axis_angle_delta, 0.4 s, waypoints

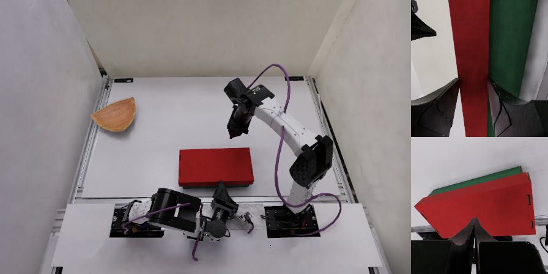R 285 -75 169, 21 13 -97, -34 -92 -20, 0. L 109 -36 59, 92 -40 -2, -2 0 -100, 42. Camera -181 18 937, 51 1 -86, 0 -100 -1

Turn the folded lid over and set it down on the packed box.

right position: 0.0 0.0 0.0; rotation: -0.52 0.86 0.04 0.1
left position: -0.1 0.0 0.2; rotation: -0.97 0.19 -0.13 1.8; gripper: 5.5
